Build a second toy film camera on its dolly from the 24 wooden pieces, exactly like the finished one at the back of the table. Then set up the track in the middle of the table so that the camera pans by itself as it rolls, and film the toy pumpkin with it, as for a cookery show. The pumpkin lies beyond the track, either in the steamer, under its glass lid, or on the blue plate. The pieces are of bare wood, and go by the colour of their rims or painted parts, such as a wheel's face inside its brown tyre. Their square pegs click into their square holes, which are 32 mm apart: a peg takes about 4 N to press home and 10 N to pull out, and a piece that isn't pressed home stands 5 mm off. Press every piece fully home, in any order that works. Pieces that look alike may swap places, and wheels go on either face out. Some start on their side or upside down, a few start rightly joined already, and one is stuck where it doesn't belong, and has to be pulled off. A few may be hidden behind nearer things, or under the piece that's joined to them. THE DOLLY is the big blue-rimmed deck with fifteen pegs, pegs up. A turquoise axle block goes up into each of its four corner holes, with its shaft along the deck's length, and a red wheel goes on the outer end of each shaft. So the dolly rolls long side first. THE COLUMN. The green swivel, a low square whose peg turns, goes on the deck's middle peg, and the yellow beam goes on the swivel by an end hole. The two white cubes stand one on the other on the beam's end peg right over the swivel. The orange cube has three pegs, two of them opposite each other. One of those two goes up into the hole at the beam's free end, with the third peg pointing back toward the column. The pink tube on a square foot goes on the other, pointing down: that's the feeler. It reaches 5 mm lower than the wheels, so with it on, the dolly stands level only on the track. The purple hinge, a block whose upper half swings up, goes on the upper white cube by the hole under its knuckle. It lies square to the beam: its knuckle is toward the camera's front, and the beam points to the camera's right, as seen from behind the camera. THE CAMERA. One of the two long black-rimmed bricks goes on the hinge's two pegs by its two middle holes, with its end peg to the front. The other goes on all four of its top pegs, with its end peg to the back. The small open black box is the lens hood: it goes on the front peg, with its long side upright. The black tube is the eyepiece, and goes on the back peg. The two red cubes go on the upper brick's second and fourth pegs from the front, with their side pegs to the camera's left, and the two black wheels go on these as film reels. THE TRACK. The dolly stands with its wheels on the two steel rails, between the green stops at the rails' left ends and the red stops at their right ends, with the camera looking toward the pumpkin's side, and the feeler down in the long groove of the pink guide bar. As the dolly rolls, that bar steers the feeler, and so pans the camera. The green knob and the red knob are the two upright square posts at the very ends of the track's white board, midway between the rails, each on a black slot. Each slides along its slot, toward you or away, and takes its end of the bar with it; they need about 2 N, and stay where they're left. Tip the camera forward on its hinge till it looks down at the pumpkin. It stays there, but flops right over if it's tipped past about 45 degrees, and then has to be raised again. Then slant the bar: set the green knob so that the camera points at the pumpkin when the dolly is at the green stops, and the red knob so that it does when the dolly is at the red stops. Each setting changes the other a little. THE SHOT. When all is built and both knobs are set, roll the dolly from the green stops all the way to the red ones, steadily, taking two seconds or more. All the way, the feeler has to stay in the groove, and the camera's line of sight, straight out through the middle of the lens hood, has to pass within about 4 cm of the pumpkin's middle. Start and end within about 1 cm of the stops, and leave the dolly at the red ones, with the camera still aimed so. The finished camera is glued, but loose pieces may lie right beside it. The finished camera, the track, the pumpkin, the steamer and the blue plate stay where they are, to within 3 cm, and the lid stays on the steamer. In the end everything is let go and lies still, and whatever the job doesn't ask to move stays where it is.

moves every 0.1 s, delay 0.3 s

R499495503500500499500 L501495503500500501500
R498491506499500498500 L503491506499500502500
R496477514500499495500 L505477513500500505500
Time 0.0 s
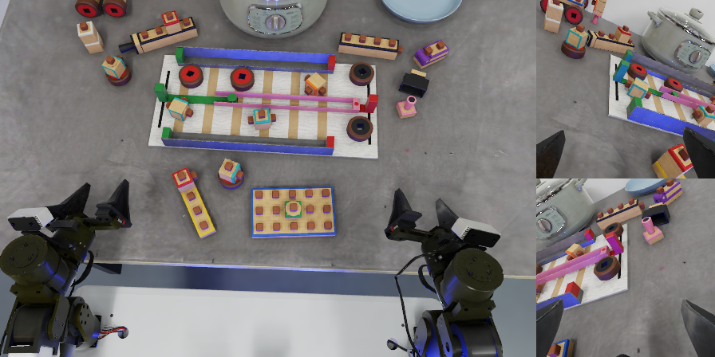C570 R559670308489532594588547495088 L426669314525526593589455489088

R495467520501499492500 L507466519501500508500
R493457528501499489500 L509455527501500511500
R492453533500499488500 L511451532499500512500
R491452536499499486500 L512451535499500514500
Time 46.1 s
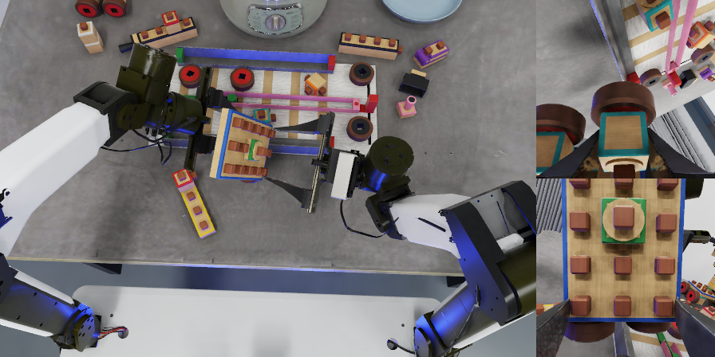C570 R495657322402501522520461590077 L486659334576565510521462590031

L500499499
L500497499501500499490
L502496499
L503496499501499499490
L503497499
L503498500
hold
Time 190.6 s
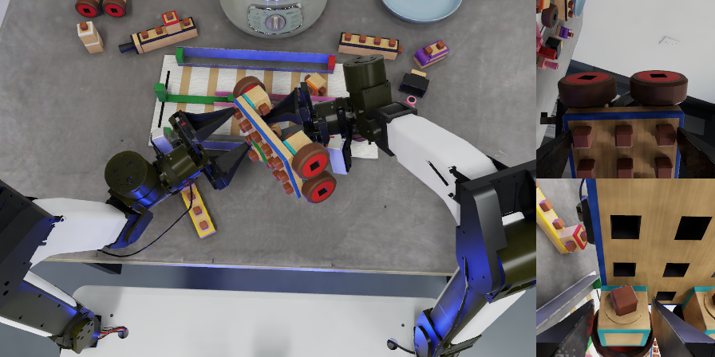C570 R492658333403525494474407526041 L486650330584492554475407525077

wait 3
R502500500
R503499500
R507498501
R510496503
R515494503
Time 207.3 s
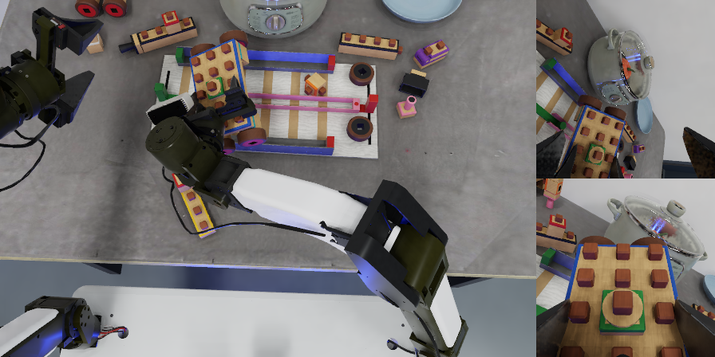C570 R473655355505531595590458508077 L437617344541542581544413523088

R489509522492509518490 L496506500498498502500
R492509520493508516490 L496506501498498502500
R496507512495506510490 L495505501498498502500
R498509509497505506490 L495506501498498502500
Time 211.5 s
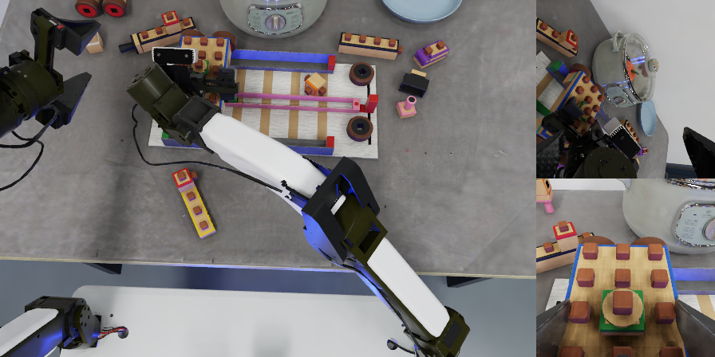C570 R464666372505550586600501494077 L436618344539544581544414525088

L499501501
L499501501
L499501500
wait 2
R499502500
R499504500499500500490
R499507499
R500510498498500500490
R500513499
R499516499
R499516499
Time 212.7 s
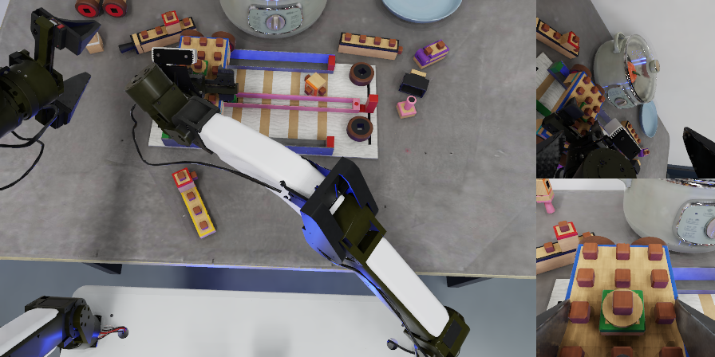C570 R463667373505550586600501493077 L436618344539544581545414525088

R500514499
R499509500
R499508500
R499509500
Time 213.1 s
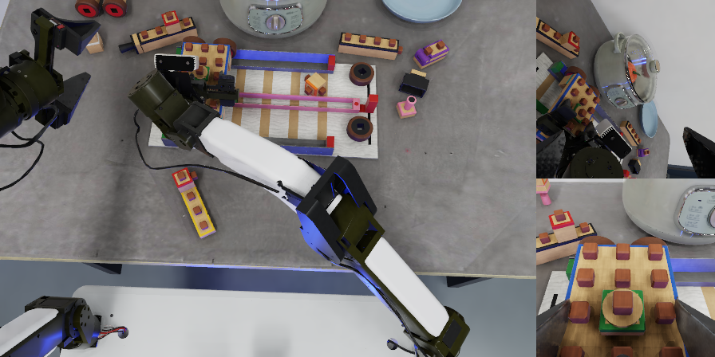C570 R463671372506551586600501493077 L436618344539544581545414525088

R500508500
R500510499
R500511499
R500510500
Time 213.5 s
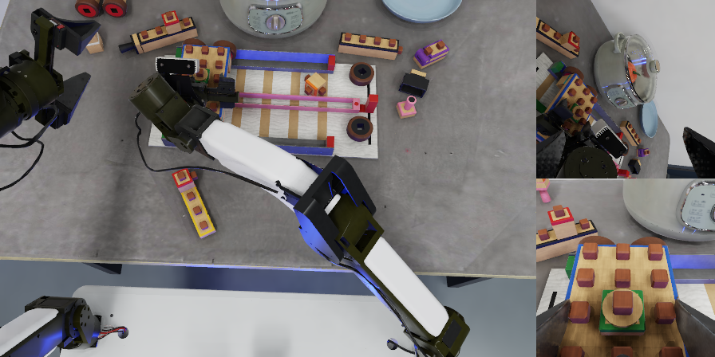C570 R463673372506551586600501493077 L436618344539544581545414525088

R500509500
R501508500
R501507500
R501507500
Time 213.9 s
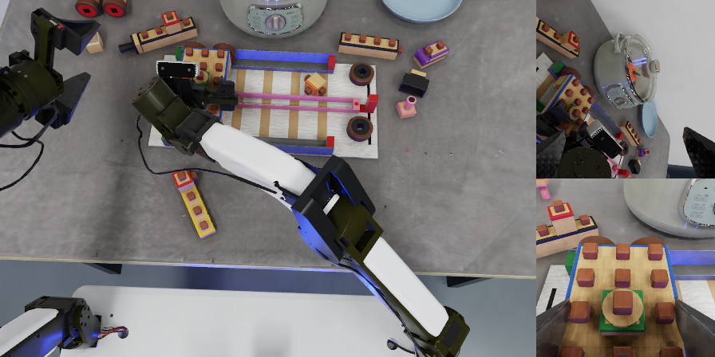C570 R463675372505550586600502493077 L436618344539544581545414525088

R502508500
R502508500
R501508500
R501508500
R502508500
R502508500
R502508500
R501508500
R501508500
R502507500
R502507500
R501507500
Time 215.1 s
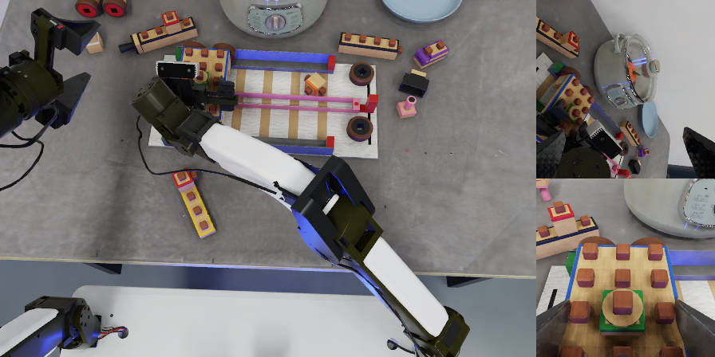C570 R463675372505550586600502493077 L436618344539544581545414525088

R501507500
R501507500
R501507500
R501507500
R501507499
R501507500
R501507500
R501507500
R501507500
R501507500
R501507500498499499514
R501507500498499499512
R501507500498499499509
R501509498497499498500
R500509497496499498500
R500509497497499498500
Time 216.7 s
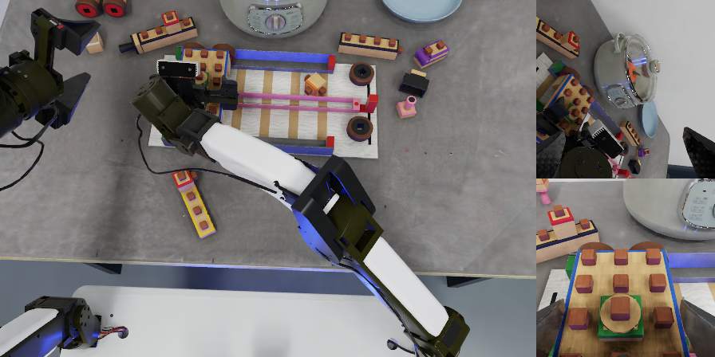C570 R463674373505549587600503492086 L436618344539544581545414525088

R500509497497498498500
R500509497497498498500
R499507498497498499500
R499506497498498499500
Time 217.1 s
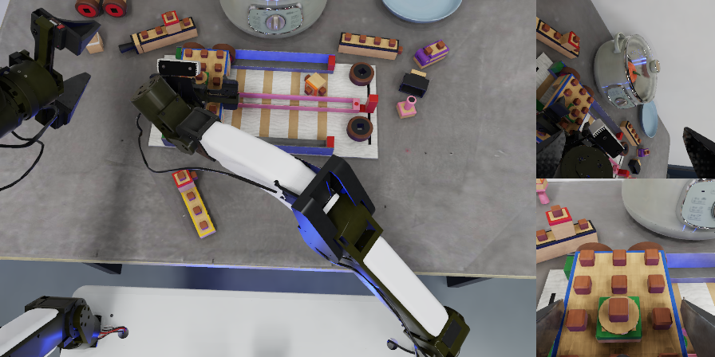C570 R463675373506550587600502492087 L436618344539544581545414525088

R499506496498498499500
R499503492497498499500
R498498489
R498494482
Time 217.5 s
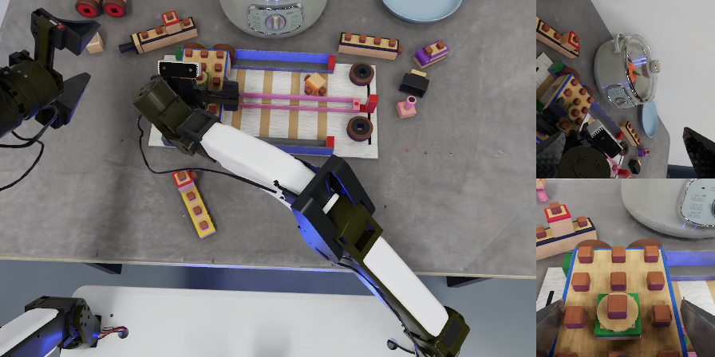C570 R463676373506550586600502492087 L436618344539544581545414525088

R498493477
R502490475 L500502499500502501500
R505488475498500499500 L500504499501503502500
R517486483498503499500 L502509496502506504500
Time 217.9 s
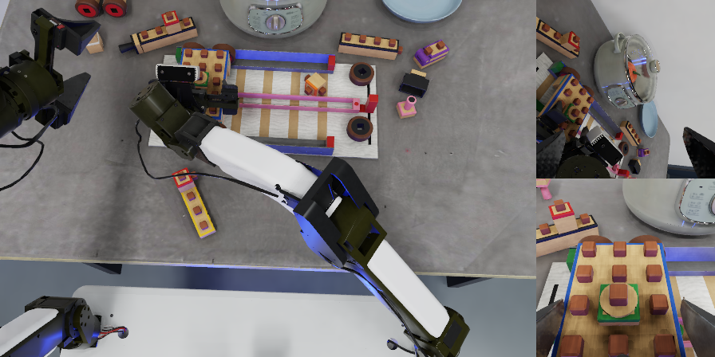C570 R463673369505550586600502493087 L436618344539544581545414525088

R528486490497504499500 L504511495504508506500
R535488499497505499500 L505512494505510508500
R537490504497505500500 L505512495506511508500
R538492506496505500500 L505512495506511508500
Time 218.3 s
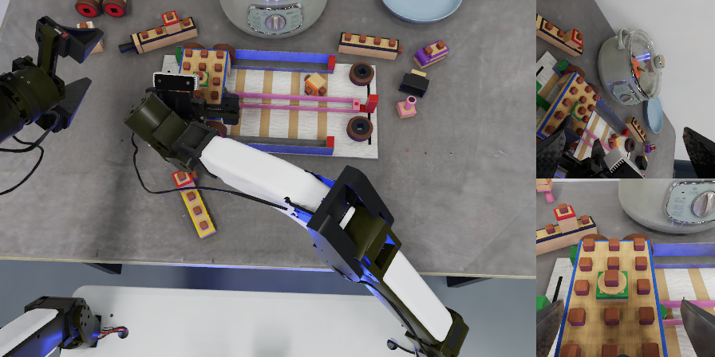C570 R466667361506551586600502491087 L436622343540545579549416523088

R522497502496502500500 L504505497504508505500
R521497502496501500500 L504505497504508505500
R526497502496501500500 L504509495505509506500
R534493506496503500500 L505513494505510508500
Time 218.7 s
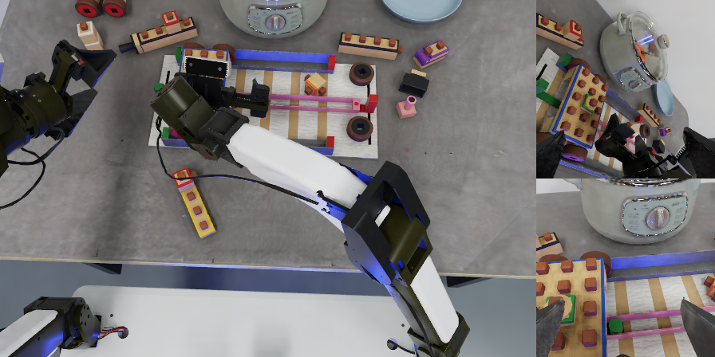C570 R480661363513551585598503483087 L437627341546545576559420512088

R524494505497502500500 L504507496505508506500
R523497502496501500500 L504508496506510507500
R527497502495501500500 L505513494506512508500
R524496503495501500500 L505512494505511507500
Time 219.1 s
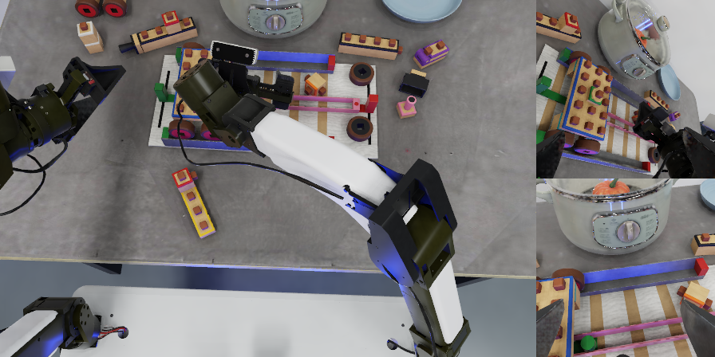C570 R490657366517552584597505477087 L439632339550546573565424503088

R518497502496501499500 L506513493506512508462
R512501499496499499500 L506517492508515510462
R508502499496499500500 L507521491508517512476
R503503498497498500500 L508521491508517512494
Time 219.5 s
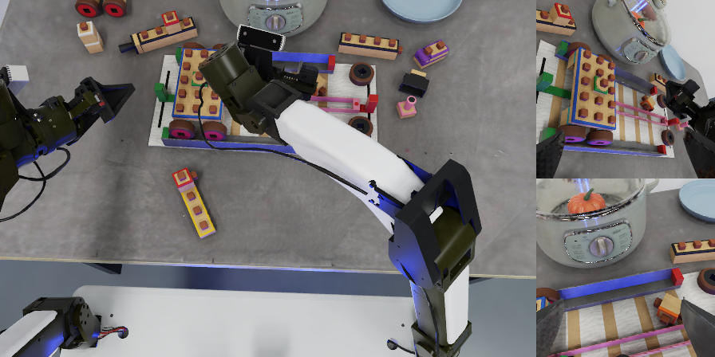C570 R500654368521553582596505472087 L440637336555547569572431490081

R498505496497498499500 L508521490508517512500
R498505496497498500500 L507522490508518512500
R498504497497498500500 L507522490508518512500
R499504497497498500500 L508523489508518512500
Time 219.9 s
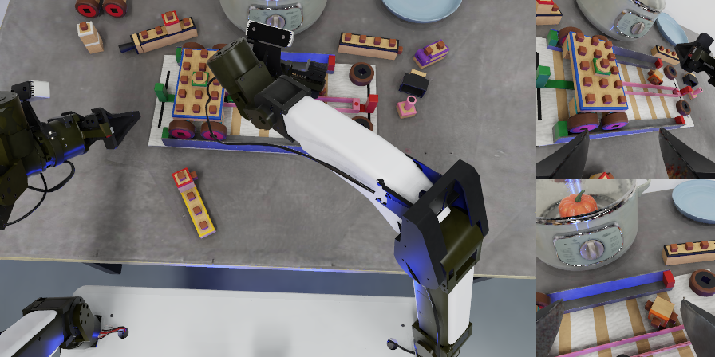C570 R503653368522554581596505471087 L442646333561550561577443470051

R499504497497498500500 L508523489508518512500
R499504497497498500500 L508523489507518512500
R499504497497498500500 L508523488507517512500
R499504497497498500500 L508524488507517512500
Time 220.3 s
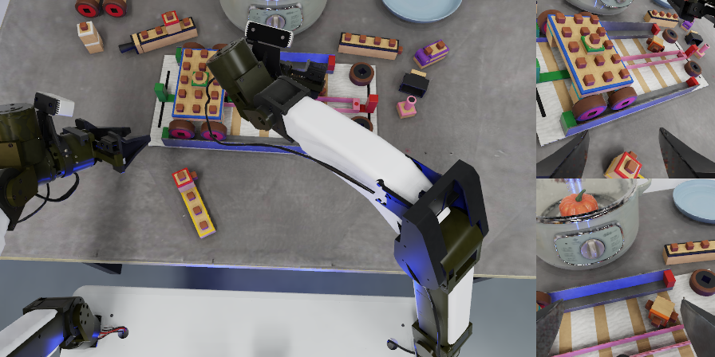C570 R503653368521554581596505472087 L443654330565554554576457451051

R499503498 L507524489507517512500
R500502499 L506524490507517512500
L504514493504511507500
L504513494503510506500
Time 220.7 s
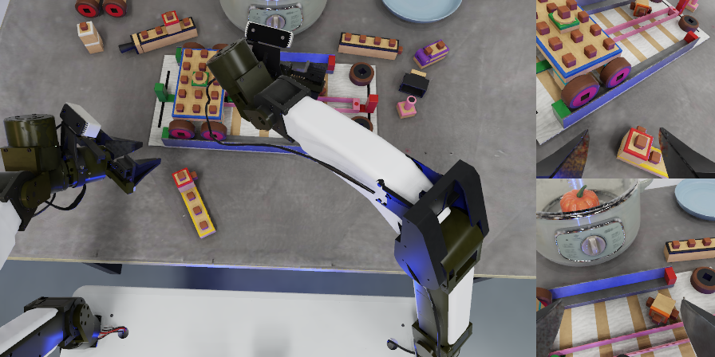C570 R502654367520556581596505473087 L446664325567561544568476430051

L505514493504510507500
L505515493503510507500
L503508496502506504500
L502507497502505503500
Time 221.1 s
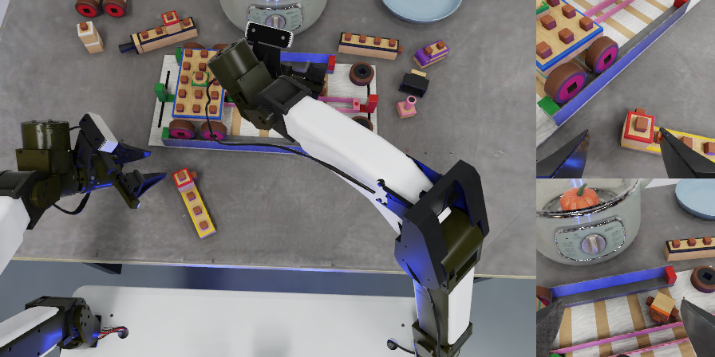C570 R502654367520556580596505473087 L447671322566565537558488419051

L503507496502505503500
L503507497502506503500
L503507497502506502500
L503505497501504502500
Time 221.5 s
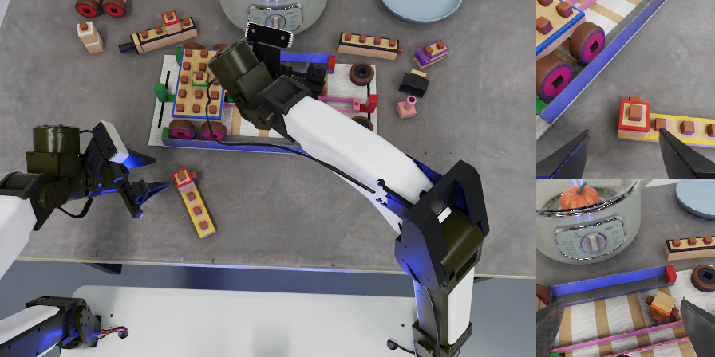C570 R502654367520556580596504473087 L448675320564569534551494414051

L503505497501504502500
L503506497501504502500
L502504498501503501500
hold
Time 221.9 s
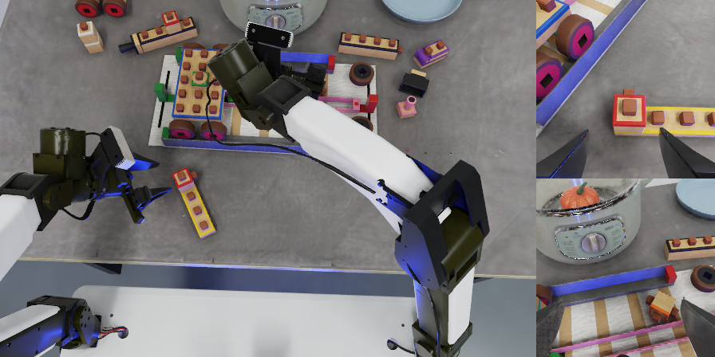C570 R502654367520556580596504473087 L449677319563570532546499411051

hold
hold
hold
L504502500
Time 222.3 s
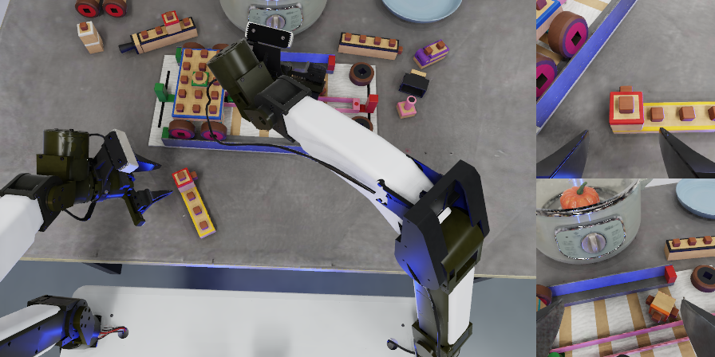C570 R502654367520556580596504473087 L449679319563571531543501410051

L506504501
L510507504
L512510506499500498500
L513512507
L513512507
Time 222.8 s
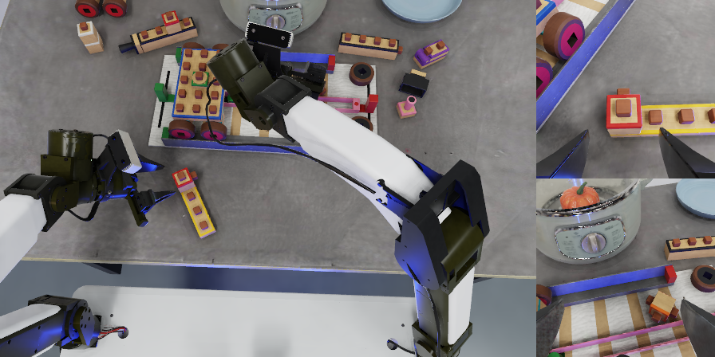C570 R502654367520556580596504473087 L450680319563571530542501409051

L510509507
L507507506
L504504504
L502502502
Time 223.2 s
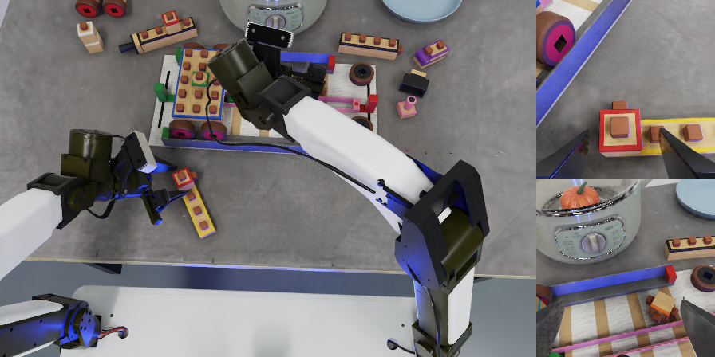C570 R502654367520556580596504473087 L455685321565571529541499409051

hold
hold
L500501500500499500460
L500501500499499500460
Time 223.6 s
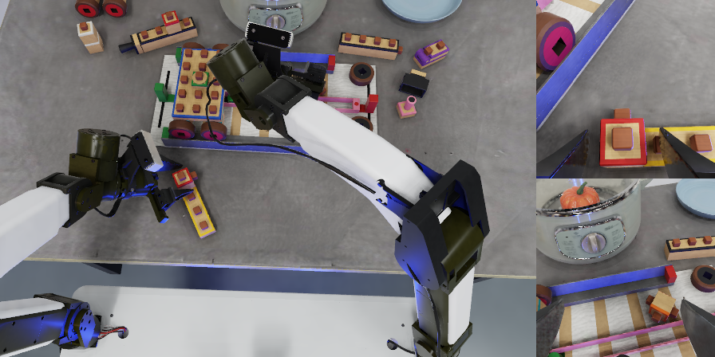C570 R502654367520556580596504473087 L457686322565570530542500409051

L500500500500499500465
L500500500500500500470
L500500500500500500470
L500500500499500500470
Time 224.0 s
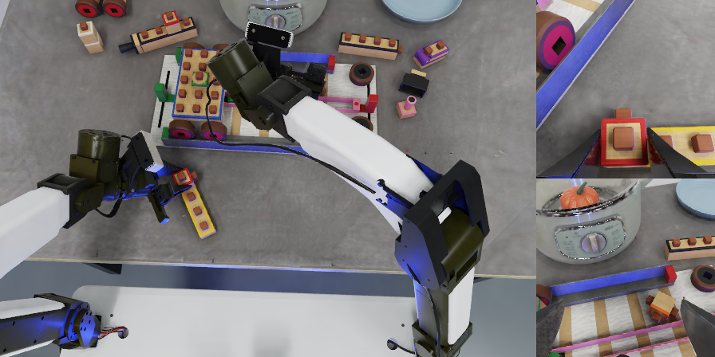C570 R502654367520556580596504473087 L457686322565570530542500409031

L500497500
L500494500
L500486500
L500479501
L500476501
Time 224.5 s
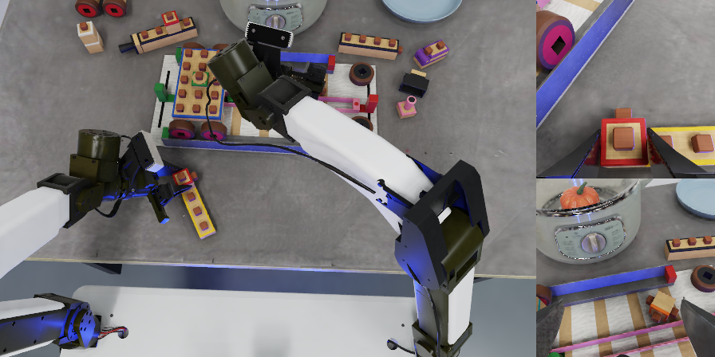C570 R502654367520556580596504473087 L457686322564571529542499409031

L500476500
L500485499
L500494499
L500498500
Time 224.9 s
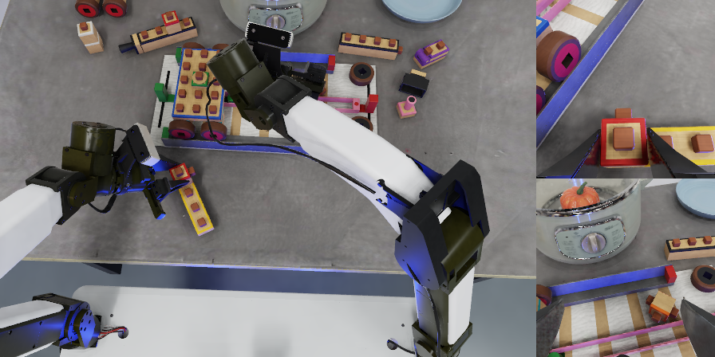C570 R502654367520556580596504473087 L457679322564571530542499409031

L501497501
L501497501
L501497501
L501497501
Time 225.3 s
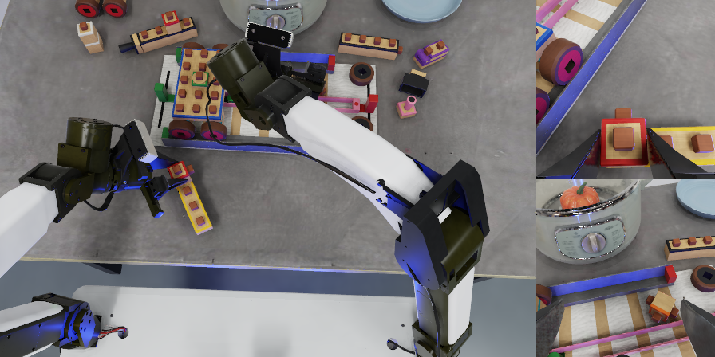C570 R502654367520556580596504473087 L457677321564571529542499409031

L500497501
L500498501
hold
L500498501
L500498501
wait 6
R504497500500498499500 L503498500499499498490
R509494501499497499500 L505497501497499497490
R518485503500494501500 L509495503494499494490
R525479504501491502500 L513493504491499492490
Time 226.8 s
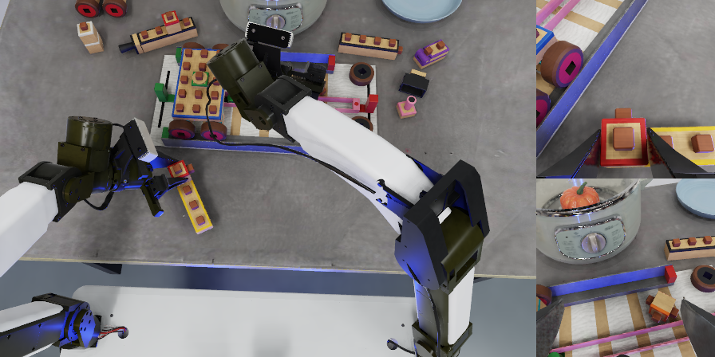C570 R502654367520556580596504473087 L457677322564571529542499409031

R516483504501493502500 L509496501493499494490
R515483503502492502500 L510495501492499493490
R519484500501488502500 L513494503490498492490
R525477503502488502500 L514493504490498491490
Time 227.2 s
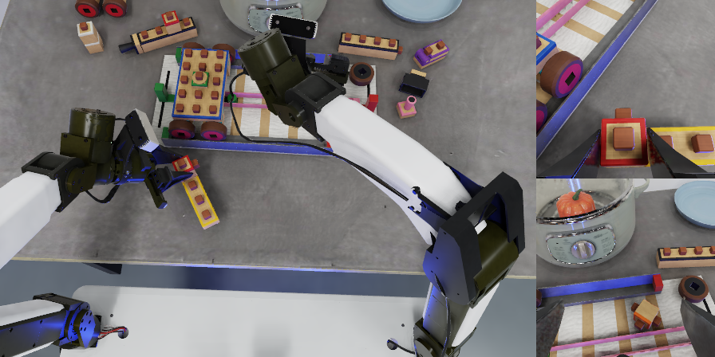C570 R511649368514557581598505480087 L460674323568568526544489411031

R524474501504486503500 L515492504489498490490
R523479497504483502500 L517490504487498489490
R516483497504487501500 L514492503490498491490
R512485493506485501462 L515492503488498490490
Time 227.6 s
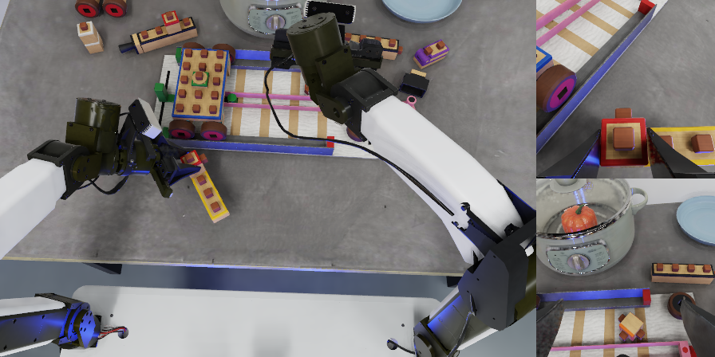C570 R520642367502556583599508492087 L464672325574564520545475414031

R512487487506482502462 L518490506486497488490
R509489481508480502476 L521487507485497486490
R501493476511480502494 L522486507485497486490
R490502471511480501500 L521487507485497487490
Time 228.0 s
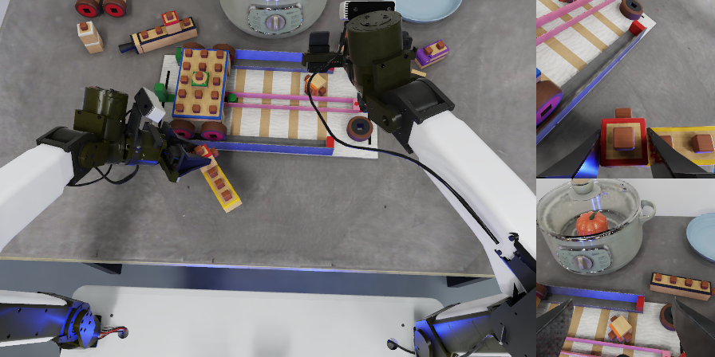C570 R528637364486553584599510511064 L470669327581558513544456422031

R486505469512482501500 L520487508486497487490
R488501479509487501500 L513491506490498491490
R486502480509489501500 L512491505492498491490
R483507475510489501500 L513491505491498491490
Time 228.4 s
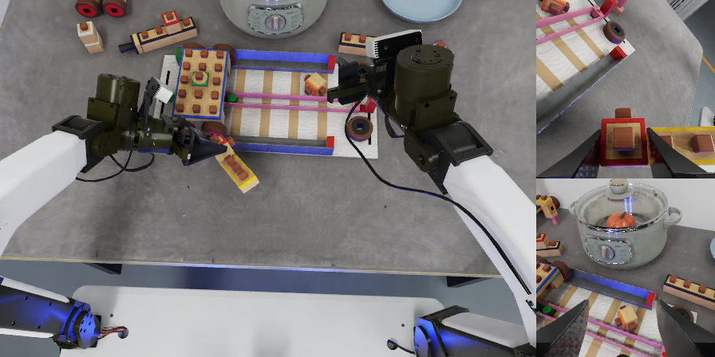C570 R529638354465544583594509534049 L477664329589546507538435435031

R481509473509489501500 L514492505491498491490
R481506475510490502500 L514493505490498491490
R480507474510491502500 L514492505490498491490
R479509473510491501500 L514493505490498491490
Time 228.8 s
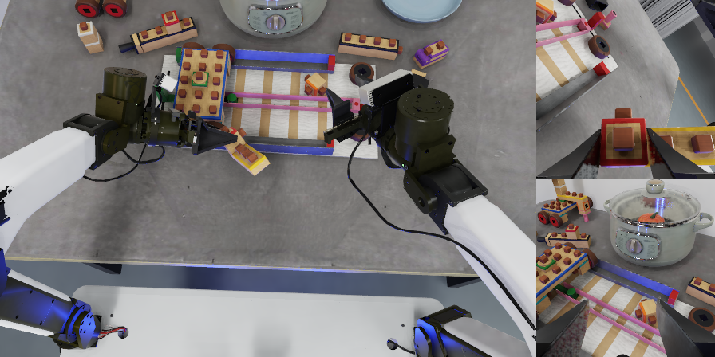C570 R524642344454537581588505548049 L482661331593536504533423445031

R480509474510492501500 L512494504491498492490
R481510475510493501500 L510495504492498493490
R482509476510493502500 L509495503493498494490
R489502486508496502500 L506498502495499496490
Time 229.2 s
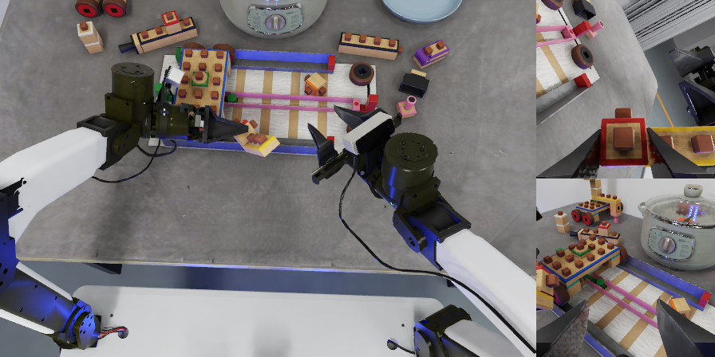C570 R516648333443529577581500559049 L487657333596527503525414456031

R489500491507497502500 L504500501497500497490
R487502491506497501500 L503501501498500498490
R486505490505497501500 L503501501498499498490
R489502493505498501500 L503501501
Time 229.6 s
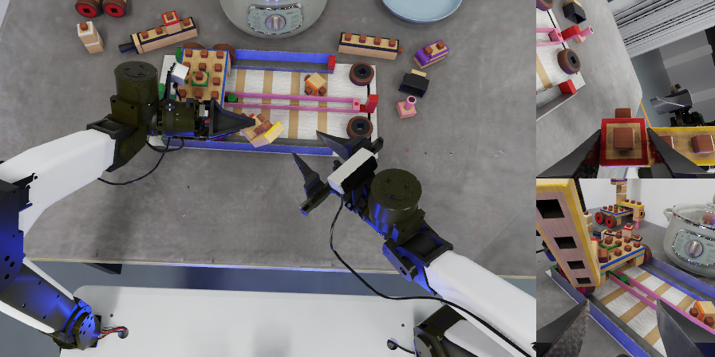C570 R509653325437522574575495566049 L490655334598520503520409464031

R490500497505499502500 L502502500
R491499499504499502500 L501503500
R493499500503499501500 L501504500
R493499500503499501500 L501504500
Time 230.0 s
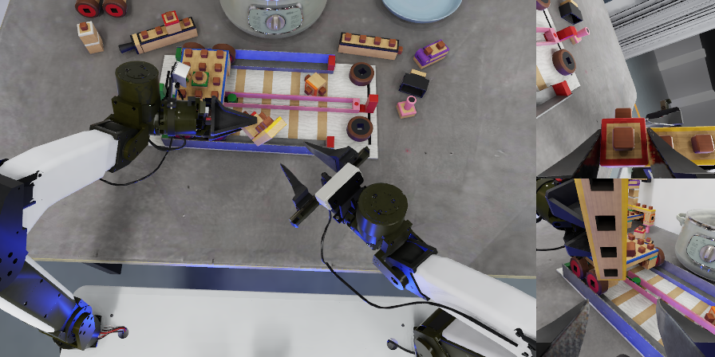C570 R505656322434520573573492568049 L491654335598518503518407467031

R495499500 L501504500
R495497502 L500504501
R495497504 L500504501
R496497504 L500503501
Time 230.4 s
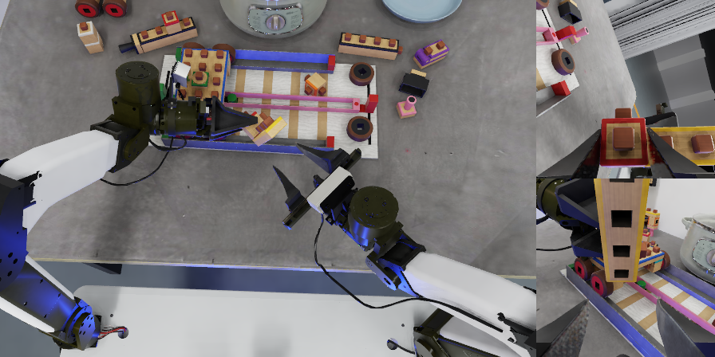C570 R502658322433518572572490569049 L491654334598518503518407467031

R498496502 L500503501
R499496501 L500503501
R499496500
R499496500
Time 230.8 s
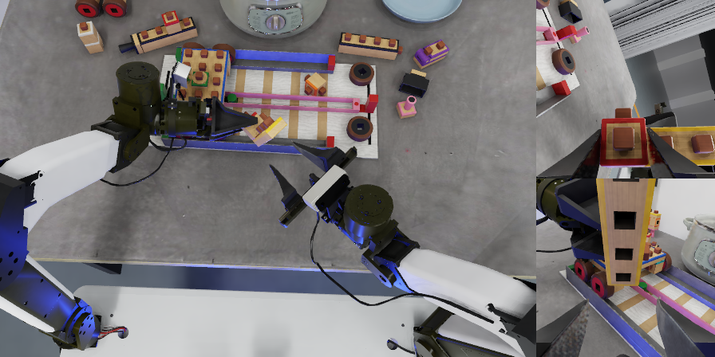C570 R500659323433517572571490569049 L491655334598518503518407467031

R499496501
R500496501
R500496500
R499496500
R499496500
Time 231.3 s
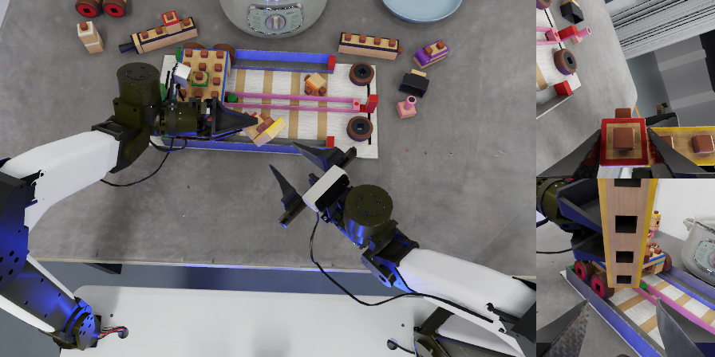C570 R500658323433517572571490569049 L491655335598518503518407467031

R500497500
R500497501
R499497501
R499496500
R500496500
R500496500
R499497500
R499497501
R500497500
R500497500
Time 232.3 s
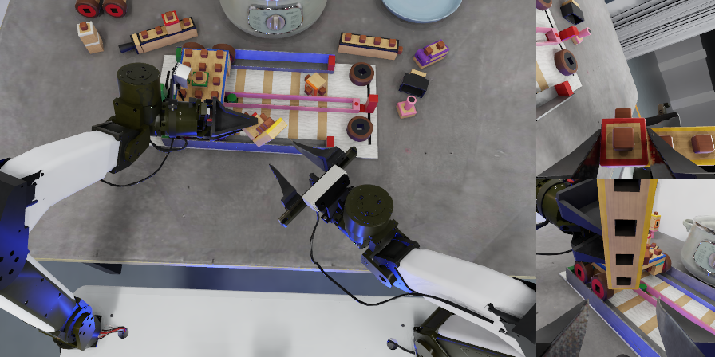C570 R500658323433517572572490569049 L491655335598518503518408467031

R500497500
R500498501
R499498500
R499497500
R499497500
R500497500
R498497503
R496498505
R491497509
R489496511502499502500
R492496508502499502500
R493496507
R492496507
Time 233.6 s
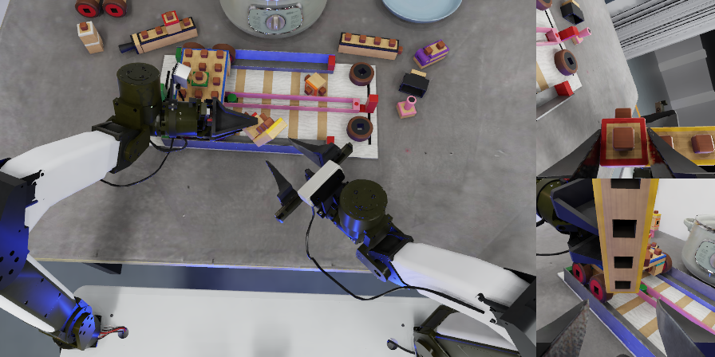C570 R498659325433517572572490569049 L491655335598518503518408467031

R492497506
R493497505502499502500
R493497505
R492497505
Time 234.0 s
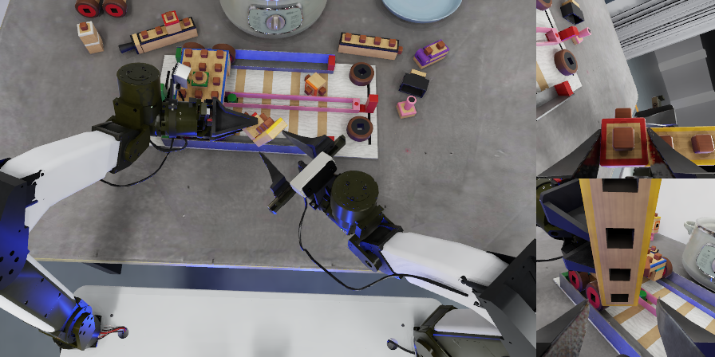C570 R496659329433516572572489569049 L491655335598518503518408467031

R493496504
R495497502
R496497501
R497498500501499501460
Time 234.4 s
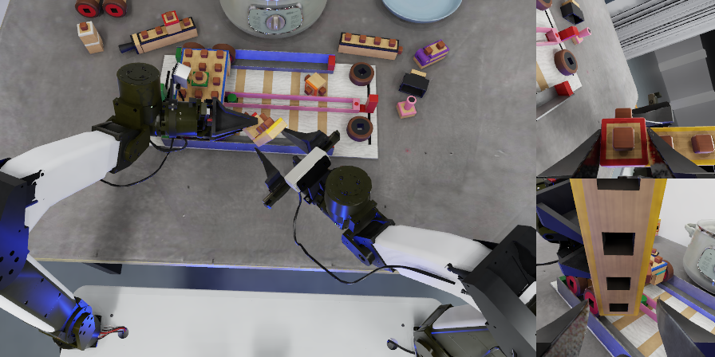C570 R494659331433515573572489569049 L491655335598518503518408467031

R498497499501499501460
R499497499501500501465
R500497500501500501470
R500497500501500501470
